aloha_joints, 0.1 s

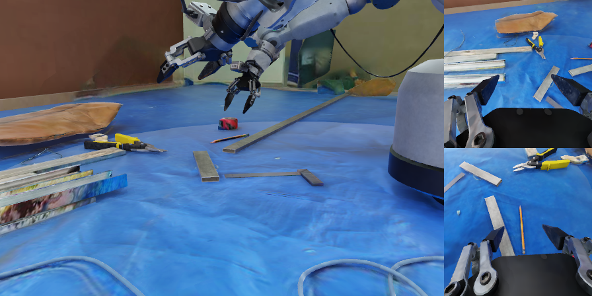R joints -32 59 -11 57 0 -11 -55, 528 -158 92, 19 55 -81, 94 -34 -1, 83. L joints 95 -66 -47 -107 -16 22 24, 414 331 217, 78 -22 -58, -26 -96 1, 101. Camera -7 979 266, 44 -87 -23, -89 -45 0
[1.651, -1.146, -0.815, -1.861, -0.276, 0.390, 0.423, 1.00, -0.567, 1.025, -0.201, 1.002, -0.003, -0.195, -0.956, 0.82]

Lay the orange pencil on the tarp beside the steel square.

[1.651, -1.146, -0.815, -1.861, -0.276, 0.390, 0.423, 1.00, -0.550, 1.048, -0.213, 0.958, -0.013, -0.167, -0.958, 0.81]
